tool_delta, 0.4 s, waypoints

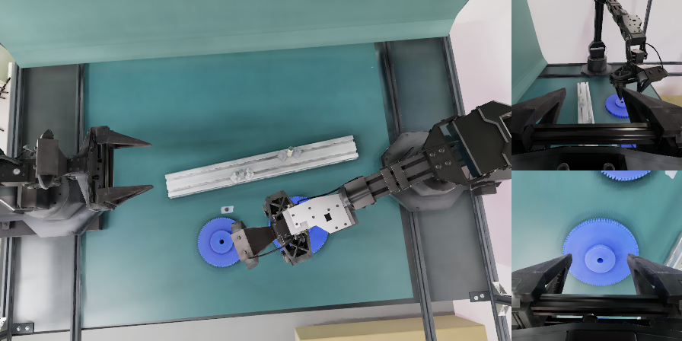R 57 890 47, -4 100 -3, -38 1 92, 73. L -211 683 157, 100 2 8, 8 1 -100, 73. Camera 989, -1 98 21, 100 1 0

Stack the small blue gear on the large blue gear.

R640535506499511508501 L500500500500500500500
